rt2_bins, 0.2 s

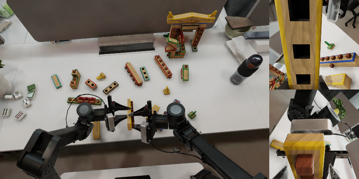R 252 -18 216, 17 97 -18, 71 1 70, 49. L 307 -4 161, 1 -100 0, -70 -1 -71, 31. Camera 39 -28 903, 46 -1 -89, -7 -100 -2

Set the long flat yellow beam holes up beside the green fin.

0 127 128 128 128 129 129 119 128 128 128 128 128 128 198
